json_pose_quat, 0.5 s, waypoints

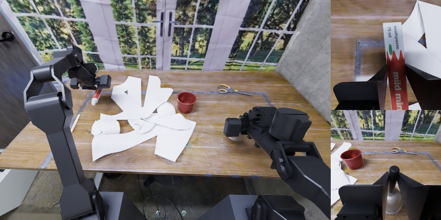R 287 -248 147, 92 1 -38, 1 -100 0, 12. L 525 396 93, 46 -4 -89, 0 -100 4, 27. Camera -52 28 541, 69 2 -72, 2 -100 -1
{"right": {"position": [0.287, -0.248, 0.147], "rotation": [0.004, -0.831, -0.004, -0.557], "gripper": 0.012}, "left": {"position": [0.525, 0.396, 0.093], "rotation": [0.021, 0.971, 0.004, 0.238], "gripper": 0.027}}

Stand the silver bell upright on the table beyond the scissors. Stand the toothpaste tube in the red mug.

{"right": {"position": [0.431, -0.292, 0.152], "rotation": [-0.028, -0.818, 0.041, -0.573], "gripper": 0.000}, "left": {"position": [0.511, 0.266, 0.163], "rotation": [0.031, 0.925, -0.102, 0.364], "gripper": 0.000}}
